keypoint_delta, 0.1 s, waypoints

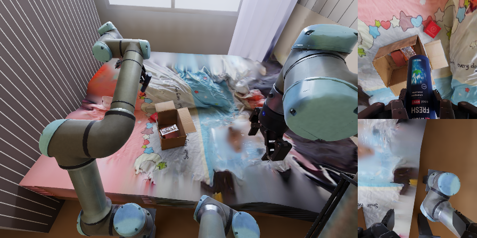R 258 394 242, 7 100 -4, 7 -5 -100, 87. L -177 516 743, 44 90 3, 11 -9 99, 42. Camera 987, 2 75 66, 100 -3 0

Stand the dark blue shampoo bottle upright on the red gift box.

R499500499501500505504500496 L500540530496503461504496539
